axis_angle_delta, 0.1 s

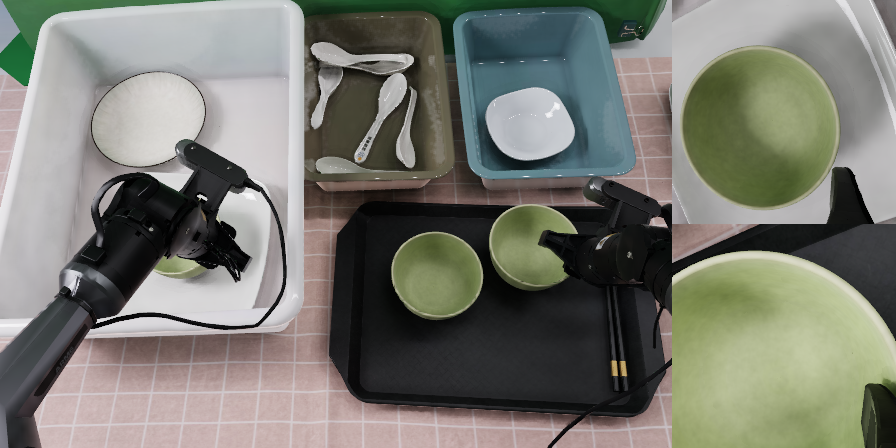R 331 -272 60, 34 8 -94, -35 -91 -20, 6. L 320 204 165, 31 5 -95, -45 -87 -20, 28. Camera -1 -1 882, 43 6 -90, 2 -100 -5

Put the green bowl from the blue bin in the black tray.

right position: 0.0 0.0 0.0; gripper: 0.0
left position: 0.1 0.8 -1.1; rotation: 0.26 0.56 0.78 1.9; gripper: 2.8
